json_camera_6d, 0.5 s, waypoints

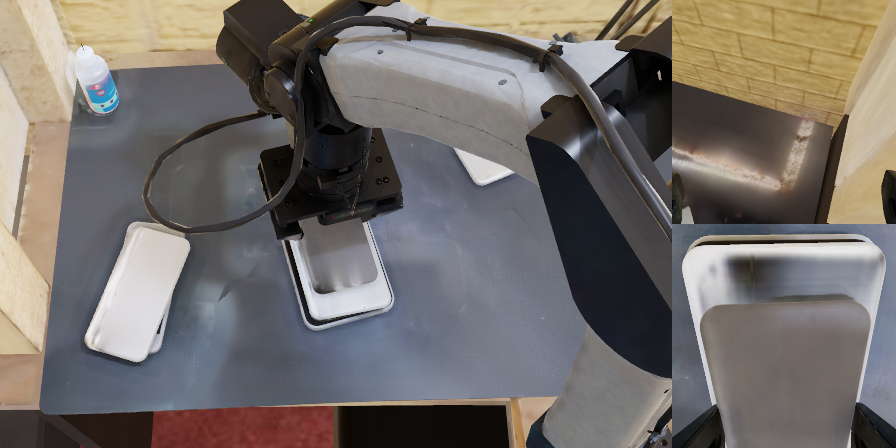R -7 -6 746, -3 42 91, 96 -24 14, 61. L -366 15 426, -31 -49 82, 93 -32 16, 98. Camera 721, 4 -41 -91
{"right": {"position": [-0.007, -0.006, 0.746], "rotation": [-0.280, -0.876, 0.392, 0.959, -0.243, 0.143], "gripper": 0.061}, "left": {"position": [-0.366, 0.015, 0.426], "rotation": [-0.187, -0.811, -0.555, 0.932, -0.324, 0.160], "gripper": 0.098}}

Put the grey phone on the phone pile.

{"right": {"position": [-0.007, -0.005, 0.747], "rotation": [-0.282, -0.876, 0.391, 0.959, -0.245, 0.144], "gripper": 0.084}, "left": {"position": [-0.366, 0.015, 0.426], "rotation": [-0.186, -0.810, -0.556, 0.933, -0.323, 0.160], "gripper": 0.098}}
